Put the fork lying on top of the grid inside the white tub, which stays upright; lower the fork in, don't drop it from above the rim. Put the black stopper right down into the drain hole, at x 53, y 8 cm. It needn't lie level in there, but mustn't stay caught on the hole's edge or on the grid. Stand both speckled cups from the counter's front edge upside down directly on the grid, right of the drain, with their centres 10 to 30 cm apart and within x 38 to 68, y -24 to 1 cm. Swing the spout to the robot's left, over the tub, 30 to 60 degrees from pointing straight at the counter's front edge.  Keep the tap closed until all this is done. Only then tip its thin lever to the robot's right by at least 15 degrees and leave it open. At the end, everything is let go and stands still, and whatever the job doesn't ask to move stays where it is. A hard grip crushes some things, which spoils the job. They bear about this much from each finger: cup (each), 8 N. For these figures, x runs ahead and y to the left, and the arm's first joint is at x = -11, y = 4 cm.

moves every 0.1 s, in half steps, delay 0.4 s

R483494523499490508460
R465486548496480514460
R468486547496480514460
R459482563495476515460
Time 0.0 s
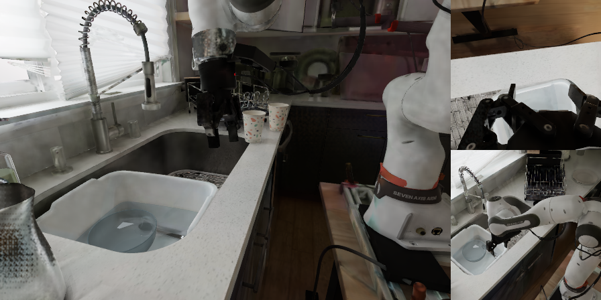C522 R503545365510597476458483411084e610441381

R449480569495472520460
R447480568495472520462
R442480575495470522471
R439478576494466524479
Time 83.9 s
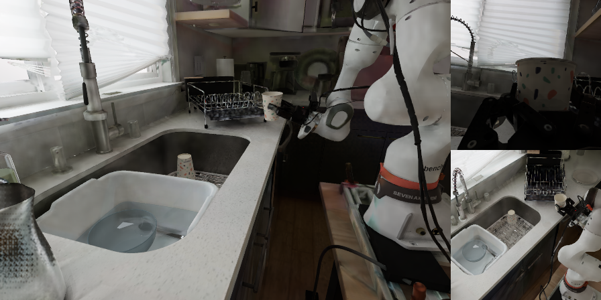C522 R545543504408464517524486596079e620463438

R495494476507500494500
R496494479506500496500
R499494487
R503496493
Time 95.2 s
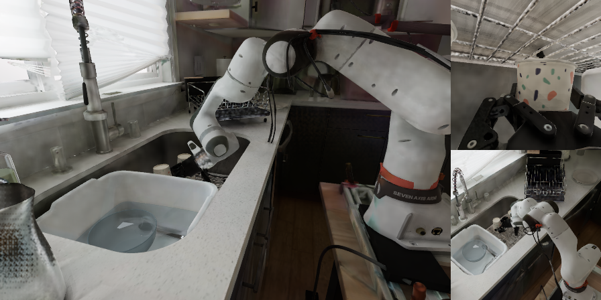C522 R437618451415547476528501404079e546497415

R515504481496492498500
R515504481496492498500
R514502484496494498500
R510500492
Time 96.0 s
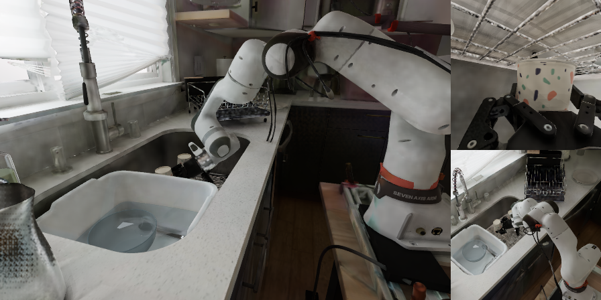C522 R439619449417547470536505407079e546497415

R500494500
R500494500
R500494500
R500496500
hold
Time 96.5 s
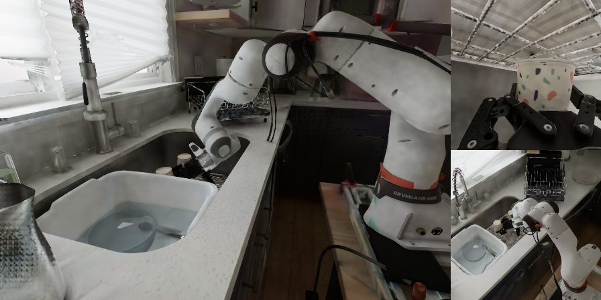C522 R440619449417547470536504407079e546497415

hold
R501502498500500500505
R500502500500500500505
hold
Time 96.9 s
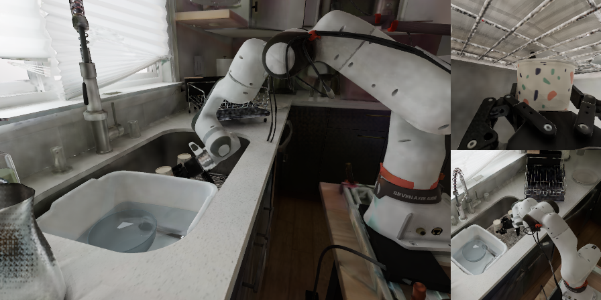C522 R439618449417547470536504407079e546497415

hold
hold
hold
hold
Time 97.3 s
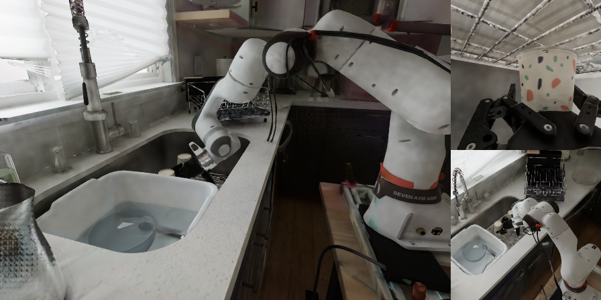C522 R440618449417547470536504407084e546496415

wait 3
R505486502
R510474507
R522452510
R533432515
R547414517
R556400517
R546422510
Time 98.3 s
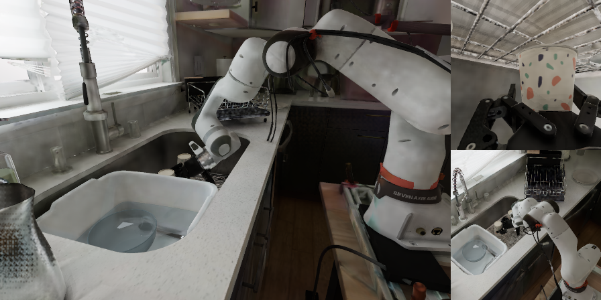C522 R440617449417547470536504407084e547494415

R534450502
R521476496
R514494493
R509500495
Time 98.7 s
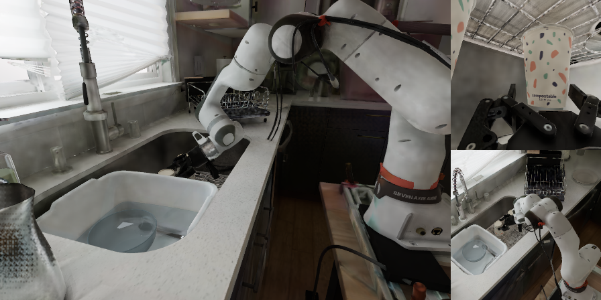C522 R446604453417548471536505407084e551486414

R505500498
hold
R500496504
R500496504
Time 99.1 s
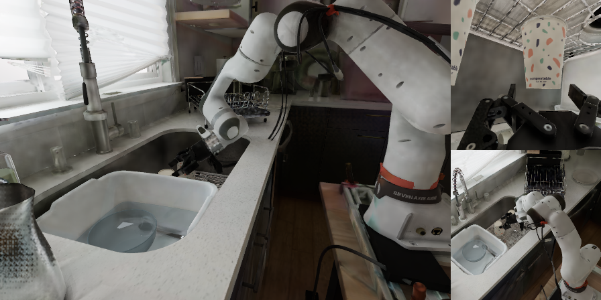C522 R447603452417548470536504407084e553482414

R500496504
hold
hold
hold
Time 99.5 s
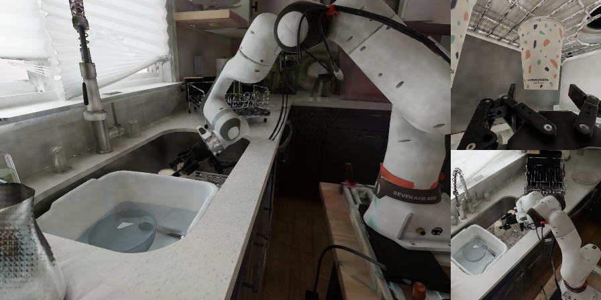C522 R448603452417547470536503407084e553482414

hold
hold
R481472503500504496500
R466442507499506493500
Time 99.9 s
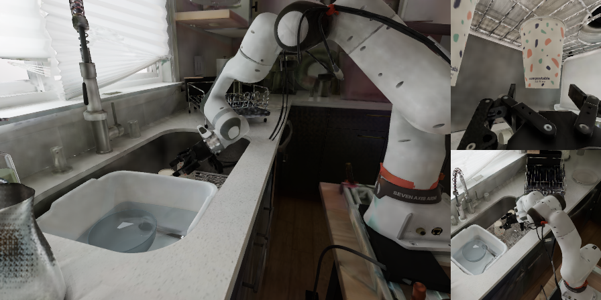C522 R448602452417547470536504407084e553481414

R445404510498512490460
R431380513497516488460
R420370512498520486460
R418370511498524484464
R419374514498526484472
R419380514500528485481
